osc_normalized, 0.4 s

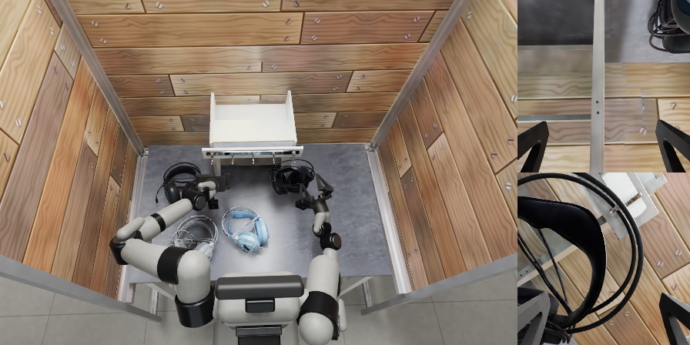R 469 -217 279, 95 28 14, 4 -56 83, 89. L 535 174 199, 74 2 -67, -2 100 0, 89. Camera -105 16 1394, 48 -2 -88, -2 -100 2

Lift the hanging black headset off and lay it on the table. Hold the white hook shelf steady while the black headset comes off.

[0.065, 0.016, 0.022, 0.000, -0.003, 0.002, -0.98, 0.036, -0.007, -0.044, 0.000, 0.000, 0.000, -0.03]
